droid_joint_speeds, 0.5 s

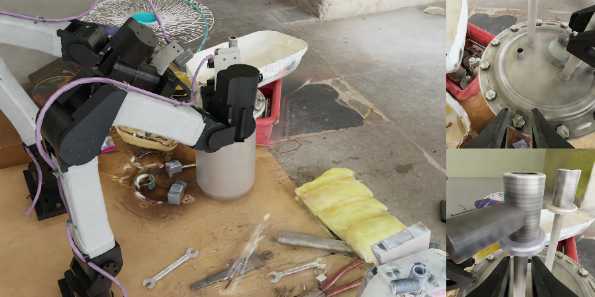R joints 10 88 53 28 -65 -8, 357 30 298, 25 97 -5, 97 -25 4, 17. L joints -36 61 54 -33 -32 -23, 299 78 261, 84 4 -55, 3 -100 -2, 19. Camera -86 -905 859, 35 74 -58, 90 -44 0

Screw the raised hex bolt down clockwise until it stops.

[0.00, 0.00, 0.00, 0.00, 0.00, 0.00, 1.00, -0.08, 0.11, 0.01, -0.03, -0.13, -0.18, 0.78]
